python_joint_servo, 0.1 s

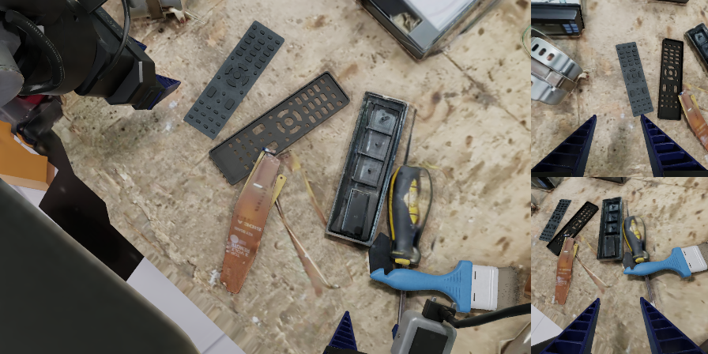R joints 29 -43 13 -144 -32 51 -82, 229 -168 87, 53 41 -74, 40 -89 -20, 52. L joints 7 21 -8 -136 23 86 76, 305 180 83, 47 -22 -86, -17 -97 16, 58. Camera 168 -79 867, 14 11 -98, 62 -78 0
right.servo_j([0.508, -0.745, 0.233, -2.505, -0.564, 0.895, -1.427])
right.gripper.move(0.052)
left.servo_j([0.114, 0.371, -0.131, -2.374, 0.398, 1.501, 1.327])
left.gripper.move(0.058)

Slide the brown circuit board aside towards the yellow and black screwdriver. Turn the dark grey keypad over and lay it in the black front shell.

right.servo_j([0.304, -0.701, 0.341, -2.511, -0.538, 1.171, -1.350])
left.servo_j([-0.151, 0.313, -0.185, -2.190, 0.352, 1.705, 1.236])
